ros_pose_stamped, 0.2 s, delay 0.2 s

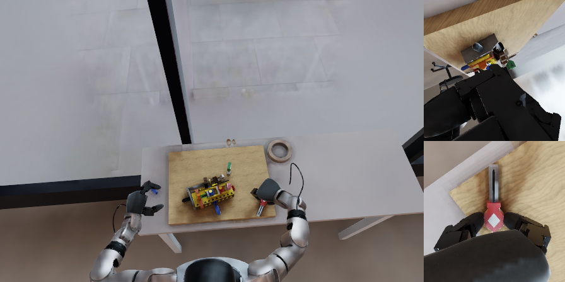R 315 -221 37, -2 -2 -100, 47 88 -3, 27, tips -12 59 127, -12 94 124, -47 34 57. L 308 189 152, 28 -88 -39, 90 11 42, 54, tips 30 45 122, 32 108 127, 51 33 44. Camera -41 -21 1173, 49 0 -87, -3 -100 -2
right_pose: {position: {x: 0.3154, y: -0.2212, z: 0.0368}, orientation: {x: -0.244, y: -0.970, z: 0.014, w: 0.005}}
right_gripper: {position: 0.0269}
right_thumb: {thumb_x: -0.0115, thumb_y: 0.0592, thumb_z: 0.1267}
right_index: {index_x: -0.0122, index_y: 0.0944, index_z: 0.1243}
right_middle: {middle_x: -0.0473, middle_y: 0.0345, middle_z: 0.0569}
left_pose: {position: {x: 0.3075, y: 0.1891, z: 0.1520}, orientation: {x: 0.634, y: 0.541, z: -0.214, w: 0.510}}
left_gripper: {position: 0.0538}
left_thumb: {thumb_x: 0.0295, thumb_y: 0.0446, thumb_z: 0.1216}
left_index: {index_x: 0.0319, index_y: 0.1080, index_z: 0.1273}
left_middle: {middle_x: 0.0510, middle_y: 0.0332, middle_z: 0.0445}

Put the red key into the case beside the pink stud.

right_pose: {position: {x: 0.3156, y: -0.2188, z: 0.0596}, orientation: {x: -0.242, y: -0.970, z: 0.004, w: 0.003}}
right_gripper: {position: 0.0000}
right_thumb: {thumb_x: -0.0116, thumb_y: 0.0590, thumb_z: 0.1267}
right_index: {index_x: -0.0123, index_y: 0.0949, index_z: 0.1244}
left_pose: {position: {x: 0.3075, y: 0.1892, z: 0.1520}, orientation: {x: 0.634, y: 0.541, z: -0.214, w: 0.510}}
left_gripper: {position: 0.0602}
left_thumb: {thumb_x: 0.0293, thumb_y: 0.0453, thumb_z: 0.1216}
left_index: {index_x: 0.0318, index_y: 0.1074, index_z: 0.1272}
